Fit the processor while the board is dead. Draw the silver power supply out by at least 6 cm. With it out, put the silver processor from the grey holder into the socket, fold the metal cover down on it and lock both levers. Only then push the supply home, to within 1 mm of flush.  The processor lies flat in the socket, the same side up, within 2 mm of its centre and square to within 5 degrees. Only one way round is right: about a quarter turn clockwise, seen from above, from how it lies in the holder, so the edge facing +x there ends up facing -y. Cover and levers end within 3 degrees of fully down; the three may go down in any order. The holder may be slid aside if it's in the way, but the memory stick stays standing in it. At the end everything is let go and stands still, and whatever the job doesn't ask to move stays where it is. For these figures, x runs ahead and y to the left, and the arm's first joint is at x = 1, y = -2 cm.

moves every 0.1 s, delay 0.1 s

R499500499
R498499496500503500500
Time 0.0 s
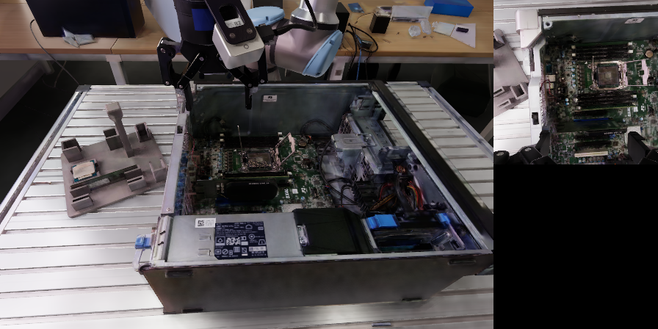C546 R492566345505600505600495500087

R496499492500507501500
R493497486500512501500
R491497482500515501500
R489497478500518501500
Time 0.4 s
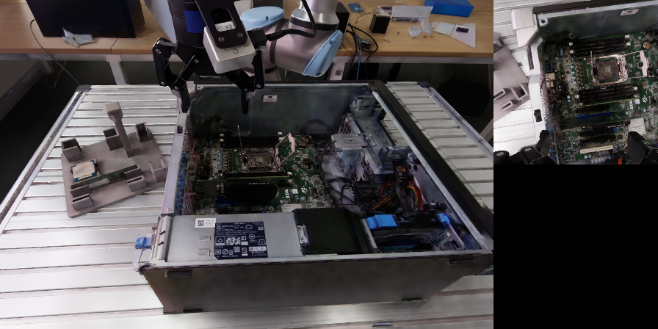C546 R490565342505600505599496490087

R488498476500521502500
R487498472500523502500
R486498470500525502500
R485499467500526502500
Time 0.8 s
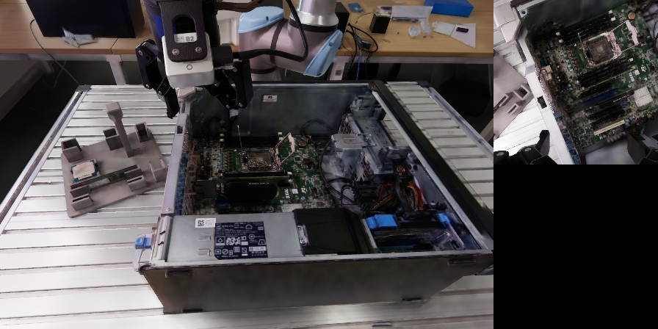C546 R485565331504600504592498460087

R485500466500528502500
R485502465500528502500
R484503465500529502500
R485504465499528502500
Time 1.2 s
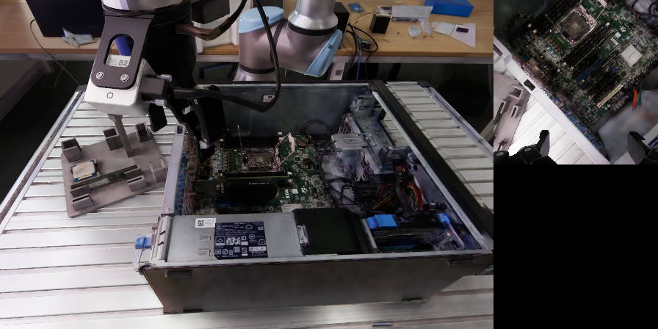C546 R480565320503600503574500433087

R485505466499528502500
R486506467499527501500
R487506468500526501500
R488507470500525501500
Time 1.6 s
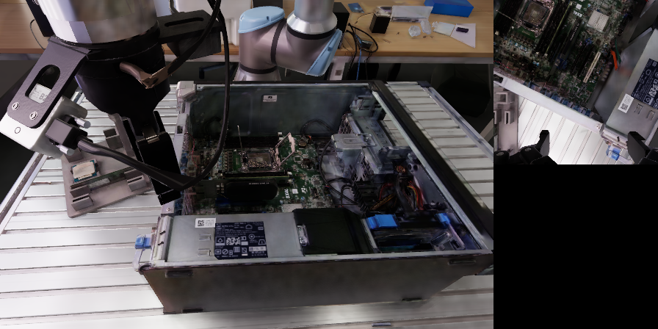C546 R474567307501600501543500410087

R490507472500523501500
R490507476499520501500
R492506479499517501500
R494505483499514501500
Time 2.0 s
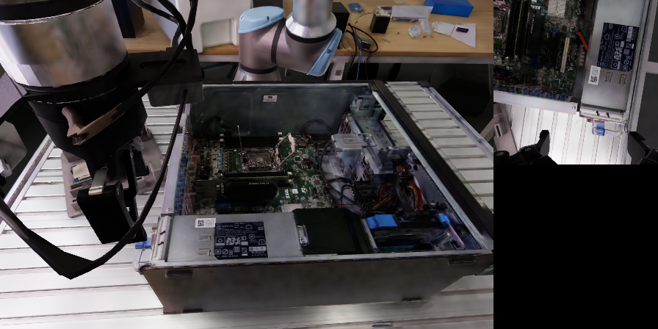C546 R471569298500600500520500402087

R496504487500510500500
R497503492500506500500
R499501496
hold
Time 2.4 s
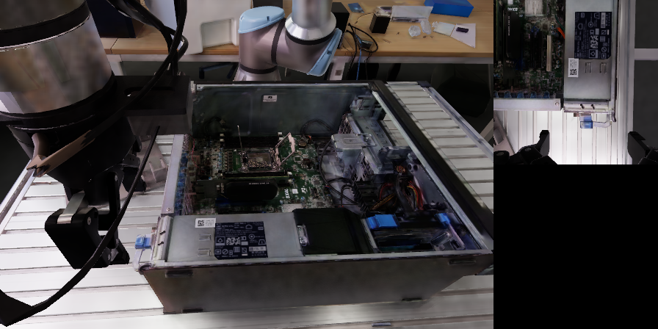C546 R470571294500600500508500400087

hold
hold
hold
R500504500500500500460
R500507500500500500460
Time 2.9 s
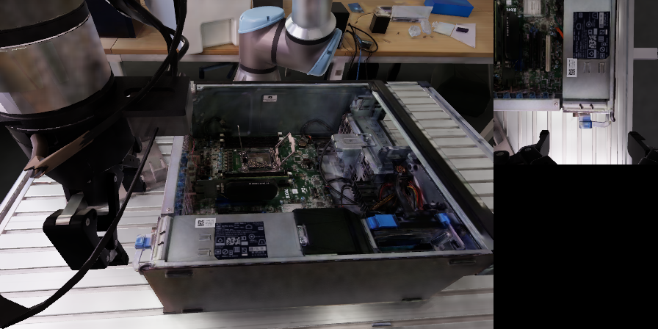C546 R470571294500600500507500400086

R500510501500500500460
R500508501500500500460
R501507501500500500476
R501507500500500500484
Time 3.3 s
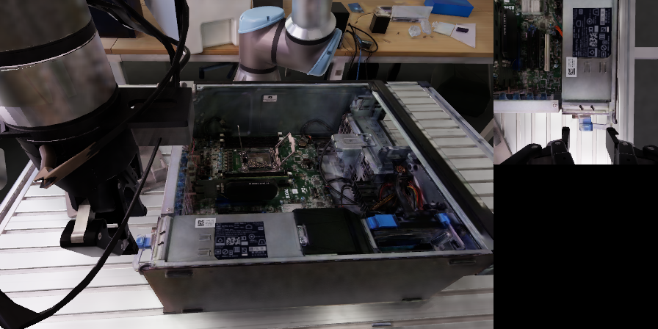C546 R470573294500600500507500400037

R501507501
R501507501
R500506501
R500506500
